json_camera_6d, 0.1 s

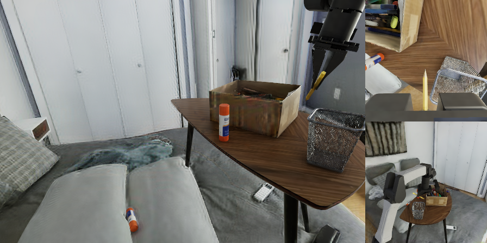R 282 -81 473, -17 89 42, 88 33 -35, 5. Camera 304, -6 -92 -39
{"arm": {"position": [0.282, -0.081, 0.473], "rotation": [0.448, -0.307, 0.840, 0.877, 0.332, -0.346], "gripper": 0.005}}

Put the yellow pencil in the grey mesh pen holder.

{"arm": {"position": [0.287, -0.092, 0.445], "rotation": [0.593, -0.219, 0.775, 0.778, 0.402, -0.482], "gripper": 0.000}}
